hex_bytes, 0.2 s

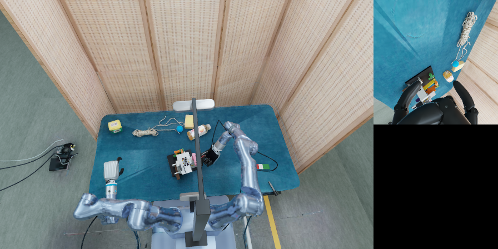R 53 1231 533, -100 0 0, 0 100 1, 32, tips -32 98 113, -52 122 134, -52 87 95, -55 85 65, -70 83 53. L -403 1200 491, 46 69 56, -12 -57 81, 51, tips 25 94 124, 45 132 140, 38 76 82, 48 74 63, 62 70 51. Camera 1406, -1 84 54, 100 1 0

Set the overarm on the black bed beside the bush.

8047FB80680080080097F80080080080080080080080080080080080080080080080080080080080080073C800800800800800800800800800800800800800800800
